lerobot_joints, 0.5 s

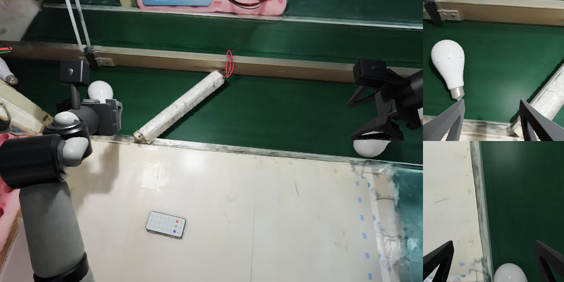R joints -34 56 -25 -89 1 17 -84, 504 -289 148, -2 44 -90, 98 -16 -10, 81. L joints 9 1 5 -133 -18 76 -22, 523 250 125, 74 2 -68, 2 -100 0, 55. Camera 265 -15 564, 39 4 -92, 6 -100 -2
{"right_j1.pos": -33.8, "right_j2.pos": 55.7, "right_j3.pos": -24.9, "right_j4.pos": -88.8, "right_j5.pos": 1.0, "right_j6.pos": 17.4, "right_j7.pos": -83.5, "right_grip.pos": 90, "left_j1.pos": 8.6, "left_j2.pos": 1.3, "left_j3.pos": 5.4, "left_j4.pos": -132.5, "left_j5.pos": -18.3, "left_j6.pos": 75.5, "left_j7.pos": -21.8, "left_grip.pos": 61}

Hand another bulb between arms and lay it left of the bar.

{"right_j1.pos": -37.3, "right_j2.pos": 51.5, "right_j3.pos": -27.9, "right_j4.pos": -73.7, "right_j5.pos": -18.0, "right_j6.pos": -13.4, "right_j7.pos": -84.0, "right_grip.pos": 92, "left_j1.pos": 8.6, "left_j2.pos": 1.3, "left_j3.pos": 5.4, "left_j4.pos": -132.5, "left_j5.pos": -18.3, "left_j6.pos": 75.5, "left_j7.pos": -21.8, "left_grip.pos": 61}
